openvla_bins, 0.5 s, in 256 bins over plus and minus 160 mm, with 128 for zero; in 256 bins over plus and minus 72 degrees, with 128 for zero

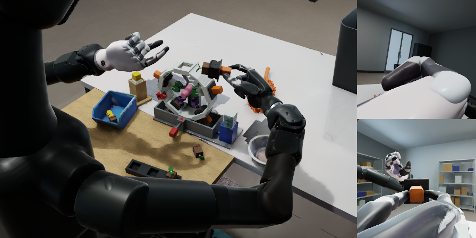R 124 -125 946, -90 -43 -7, 26 -65 72, 19, tips -14 92 166, -12 129 173, -20 99 121, -39 101 117, -57 106 111. L -39 -182 887, 90 -42 10, 31 47 -82, 39, tips 8 96 165, 7 155 176, 24 114 117, 31 107 108, 55 106 110. Camera 834, -2 -76 -65

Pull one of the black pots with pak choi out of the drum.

177 137 170 108 174 110 0 128 128 128 128 128 128 128 128 128 128 128 128 128 128 128 112 123 234 60 107 118 137 128 128 128 128 128 128 128 128 128 128 128 128 128 128 128
